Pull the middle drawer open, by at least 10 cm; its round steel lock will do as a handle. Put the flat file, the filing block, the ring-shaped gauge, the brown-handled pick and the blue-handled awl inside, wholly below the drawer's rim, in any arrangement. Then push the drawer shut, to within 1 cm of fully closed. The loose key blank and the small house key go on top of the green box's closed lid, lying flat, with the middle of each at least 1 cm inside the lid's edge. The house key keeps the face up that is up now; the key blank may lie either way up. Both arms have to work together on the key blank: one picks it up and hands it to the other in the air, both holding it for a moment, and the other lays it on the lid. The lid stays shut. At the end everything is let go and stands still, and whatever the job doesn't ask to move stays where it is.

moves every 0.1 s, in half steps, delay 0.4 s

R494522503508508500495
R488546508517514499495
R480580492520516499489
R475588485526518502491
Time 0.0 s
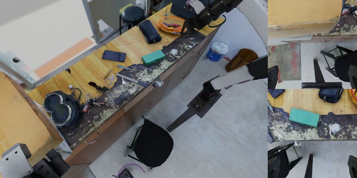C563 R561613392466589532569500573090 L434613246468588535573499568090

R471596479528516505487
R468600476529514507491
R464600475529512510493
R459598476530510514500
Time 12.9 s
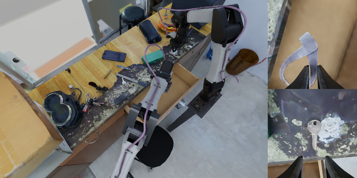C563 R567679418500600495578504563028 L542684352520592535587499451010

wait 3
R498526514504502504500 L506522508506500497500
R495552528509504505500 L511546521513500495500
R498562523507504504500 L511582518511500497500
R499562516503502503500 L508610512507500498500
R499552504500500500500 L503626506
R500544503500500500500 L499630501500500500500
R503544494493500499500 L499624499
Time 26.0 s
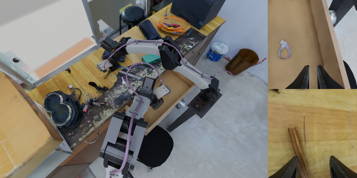C563 R455686375451587489430469564041 L539681328559576526553488416010

R527572476492502479488
R526572478492502479488
R525566479492500482488
R522558479492500485488
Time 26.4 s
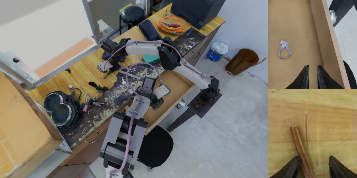C563 R455687375452587488429470564036 L539681328559576526553488416010

R525558479494502483488
R526558481494502483491
R526556483494502483493
R530556482494502480494
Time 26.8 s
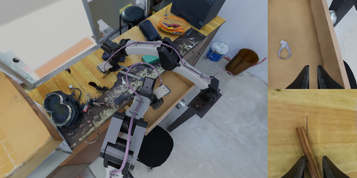C563 R454688375452587487429470564017 L539681328559576527553488416010

R529552480492502482494
R526548481494502483495
R519532482494500489495
R513520482494500492504
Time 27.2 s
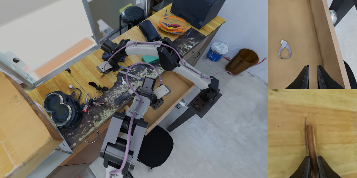C563 R454688375451586488430469564010 L539681328559576527553488416010

R519492479493500490500
R525462476494498489500
R547432481497492497500
R570402486505486507500
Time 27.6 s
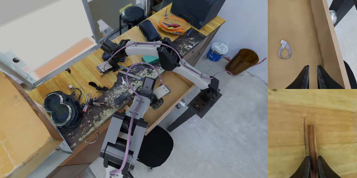C563 R453688375451586489430468564010 L539681328559576527553488416010

R611402488505482510500
R620400497508482518500
R625402509508484521500
R626410511508486521500
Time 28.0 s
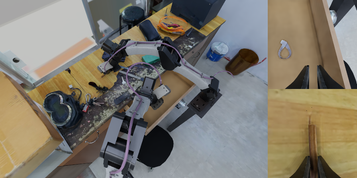C563 R461688372457589486427474563010 L539681328559576527553488416010

R626418502505486521500
R630428495504488520500
R631438493504490520500 L497502497499500501500
R631444496504492520500 L494506495496500504500
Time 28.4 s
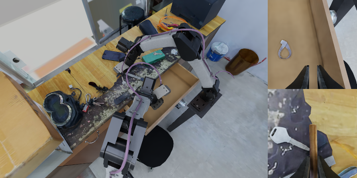C563 R488683370462591484422478559009 L539681328559576527553488416010

R631454496504496520500 L451508485485496522528
R630464495505500518500 L411510475476494541528
R631476493505506518500 L368494481470492556532
R631484493505510518500 L334478494469492566518
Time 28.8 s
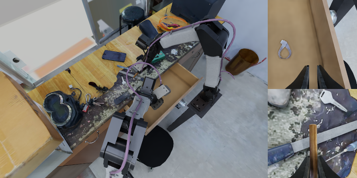C563 R514680369462591483422478558009 L539681328559577526553488416010

R631490493505518518500 L319472504467496568511
R631492493505522518500 L319484499462498565500
R630496492504532517500 L327504487453504563500
R630498492505540515500 L331510480446506559500
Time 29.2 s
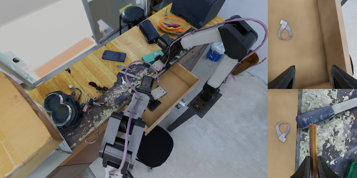C563 R539680368459590485426477564009 L525681327540590518559490420055

R610498496503546514500 L366506510463504543500
R592498495503546511500 L401500542481500526500
R547492497503528511500 L442498525489500515500
R514488494503510511500 L470500503492502509500
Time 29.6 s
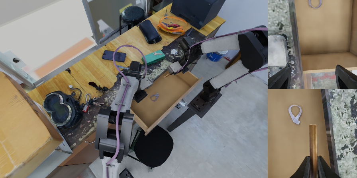C563 R563683369454589496444474579009 L501678334512599508564498423057

R493484493503498511500 L483504477487504505500
R488484492502496510500 L488504481489504503500
R488486492502498510500 L489504485493502502500
R488486492502498510500 L490504488493502502500
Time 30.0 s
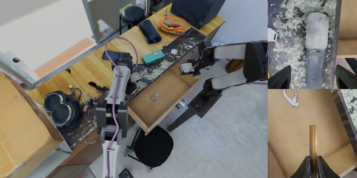C563 R576684370454588508463473589009 L490678342502600504566502425057

R490488493502498507500 L491504492
R494492495 L491504495
R497496497 L493502499
L494502503
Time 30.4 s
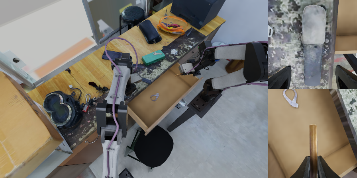C563 R575684369452587508462471588009 L490678340501600502565500424057

L497500503
hold
hold
hold
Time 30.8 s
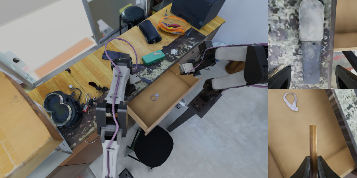C563 R574683368450586507462471588009 L489678339501600499564499423057

hold
R486520539517504502500 L499522516507502498500
R473540576533508506500 L498546528511504500500
R459566582534508507500 L499560521508504500500
R452576584534510507500 L498564509503502500500
R451578580531510507500 L497556497499500501494
R452580576530510509500 L497550492497500500494
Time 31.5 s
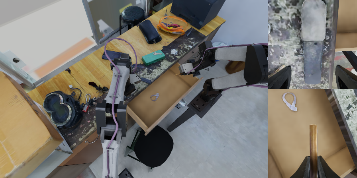C563 R573686370449586510462467587009 L488680341501600501564500423057

R453584566526510507500 L498544487494500500488
R454586556521510506500 L498546482490500502488
R461584540514510505500 L496542483490500502488
R466580534509510502500 L496538483490500502488
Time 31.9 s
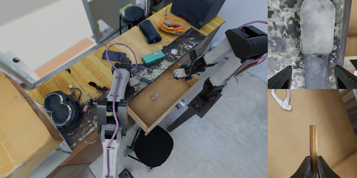C563 R566703372448585511462466586009 L488688340501600500563500423051

R480562522506508500500 L501536482490500499488
R490548505501504496500 L501532482490500499488
R496532504 L501518484493500499494
R500528500498504496500 L502504489496500499494
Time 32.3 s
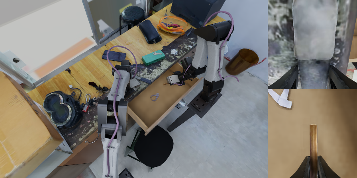C563 R561720371448585508462468587009 L488690340500600500563500423035

R500522503498504496514 L502474480493498499494
R502516504500504497513 L502444472490496499504
R504516496498504496509 L541432473497488497500
R509516487495502493500 L581430480508482497500
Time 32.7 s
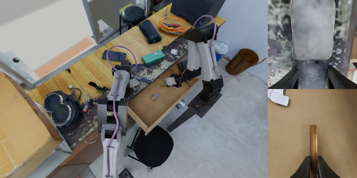C563 R560726371449585507462469587009 L488690340500600500563500423034

R523492464485500489500 L622448474513480495500
R536466443477496484500 L657460465515482495500
R555418420468492484500 L664474461514484494500
R568386405463488485500 L655486456511484494500
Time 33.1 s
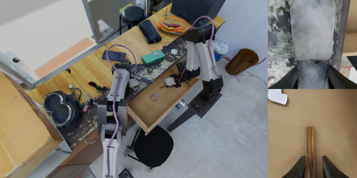C563 R559727372449586507461470587021 L489687337499600496566497425034

R571368405461492489500 L626486461510486495500
R568366397457494493500 L603482468508490494500
R553368410453504489500 L562474483508496494500
R540368428451514485500 L530472495507500495500
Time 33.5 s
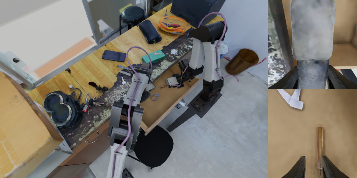C563 R564714367452588501459476588021 L514687329498600497567499426034

R479400475451534468524 L513472501507498495500
R431438510447554451524 L509472502505498494500
R394472506449564437512 L509472502505498494500
R388484506459576427500 L509472502507498495500
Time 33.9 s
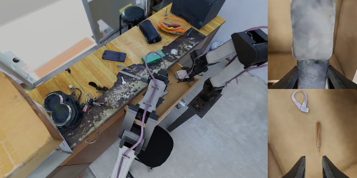C563 R571690364453588497460481590021 L526688324498600497567499426034

R388486500479588429500 L509472502507498495500
R384486505493596428500 L509474502505498494500
R385496503507604433500 L509476502505498494500
R384500505519606438500 L507486501
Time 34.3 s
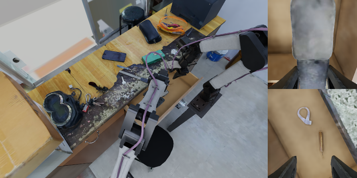C563 R552680364472594482471510595045 L526688324498600497567499426034

R385504503521576460500 L504498498
R385504500520546478500 L503506497
R435506505515526487500 L501508499
R476508511512516490500 L501506499
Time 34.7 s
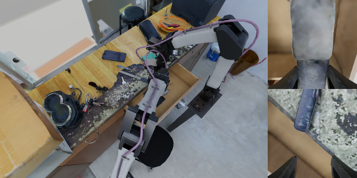C563 R525678364495599486512514598045 L527683325500600500568500427034

R508510512508512488500 L500504500
R509510514508508491500 L500504500
R505510515507506493500
R502510515508506494500
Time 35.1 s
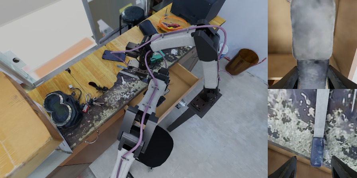C563 R509678362499600492527508596045 L527684325501600500568500427034

R501508514507504495500
R499504510506502497500
R499500507
hold
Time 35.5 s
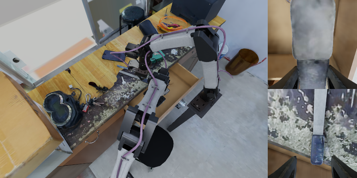C563 R510679363502600493530506595045 L527684325501600500568500427034

hold
hold
hold
L506532514506500500500
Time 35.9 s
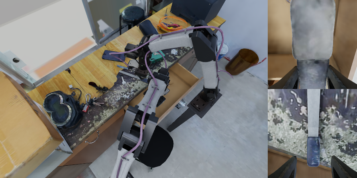C563 R510679364503600496531503595045 L527684325501600500568500427034

L512562528511500497500
L511596526511500497500
L505624515507500498500
L502636507
L502632507503500500500
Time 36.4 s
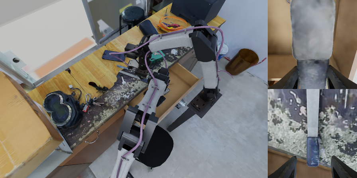C563 R510679365503600496531503595045 L528685327502600503568501427034

L502626510
L500624508503500500500
R497500500 L497616500
R494500500500500503500 L495608493499500501500
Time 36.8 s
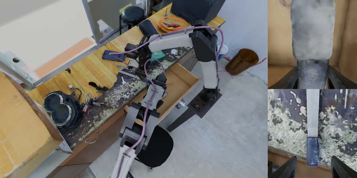C563 R510679365503600496531503595045 L528703326502600503568501427034

R486524503502502507500 L494580492497500503500
R479548508502504510500 L493558490497500503500
R486560506502502507500 L495540493
R497564500499502501500 L499530499499500501500
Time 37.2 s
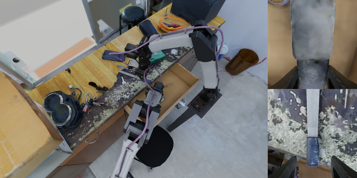C563 R510679365503600496531503595045 L527721326502600503568501427034

R506552497499502499494 L497528497499500501514
R510542495497502497494 L494526495497500503513
R517540494497502494488 L494522492497500503508
R525542491495502490488 L494518492
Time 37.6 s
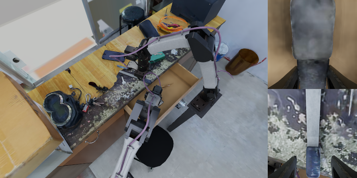C563 R509686365502600496531503595045 L527727325501600502568500427034

R525538491495502490488 L491488483493500505500
R526542489495502487488 L486458476489500506500
R525538491495502490488 L483408468488500508500
R522534491495502490488 L485358469488500508500
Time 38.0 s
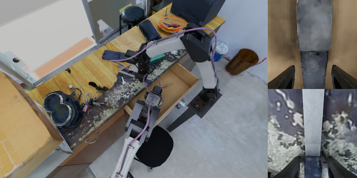C563 R510691364504600495531504595030 L527728325501600501568500427047

R518520492497502494494 L491320481492500506500
R513506495497502497494 L491310486494500503500
R517470494498496496494 L482324487499494501500
R524434492497490494504 L472338483503490500500
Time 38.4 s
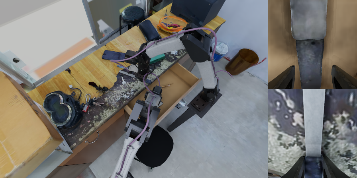C563 R510691364504600495531504595023 L525721321499600495568497427047

R559430500500442500500 L444364475510474495494
R590430509503394511500 L415384474518462489494
R631450515505366515500 L382402451514452491488
R645474517506356514500 L373408448512448492490
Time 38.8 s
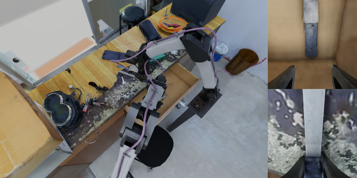C563 R511690364506600494531504595023 L526692322500600499569499428047

R652494512506362511500 L379412443511446494494
R655504509505368510500 L384414434511446494500
R657504506503382508500 L387418428508446494500
R659504505502394507500 L384418425507444495500
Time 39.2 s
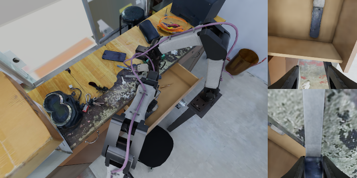C563 R533683363507600495482506598023 L509674315503600505582500443032

R636504503503436506500 L400432440507452495500
R615504502504474504500 L416444452508462497500
R565502500504488504500 L452472469504478498500
R531500499503490503500 L478492480499488499500
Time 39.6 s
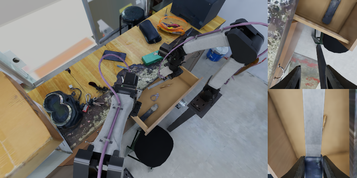C563 R564684362507600496435508576023 L490659305504599513595501469031

R508500497501490501500 L494504486496496499500
R504500496501492501500 L497508489
R503500494501494501500 L495508490
R503500494 L494508492
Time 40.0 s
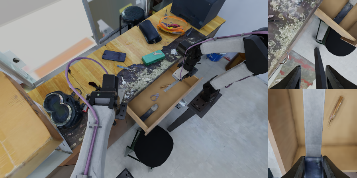C563 R578685363506600498429506571023 L479651301503598519599501484031

R503500494 L495506493
L496502496
hold
hold
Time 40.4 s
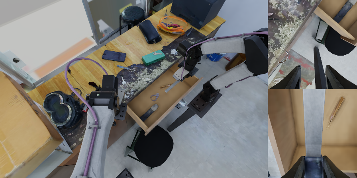C563 R578685363506600498427506569023 L479652300503598518599500484031

hold
hold
hold
R484528523510500507500
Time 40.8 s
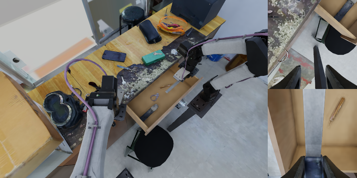C563 R579685363505600498427505568023 L479652299503598517599500485031

R469558545519502515500
R467588548520500516500
R467602548519500515500
R466604545519500515500
R466604545519500515500
R472604539518500513500
R473604535516500512500
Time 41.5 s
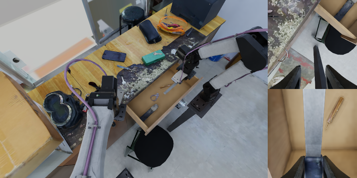C563 R578697364503600502427501568023 L479652299503598517599500485031

R481596523510500507500
R491588513504500504500
R497564503501502501500
R503546497499502499500
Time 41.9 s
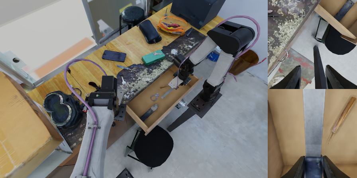C563 R577715365502600503427500568023 L479652299503598517599500485031

R500532497499502499500
R503528497
R504522496496502499514
R505516491494502497512
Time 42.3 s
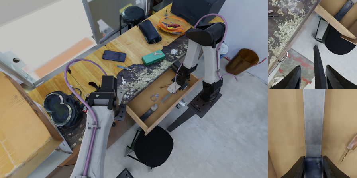C563 R578727363504600501427502568023 L479652299503598517599500485031

R508512486493502496508
R513512480490500493500
R532474453480502487500
R547438432469502480500
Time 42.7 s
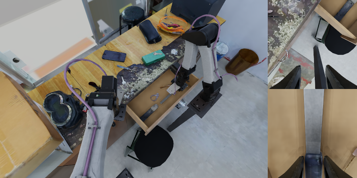C563 R578729364504600501427502568034 L479652299503598517599500485031

R552380423465502476500
R556346416462500473500
R549332426467502477500
R544332437471506479500
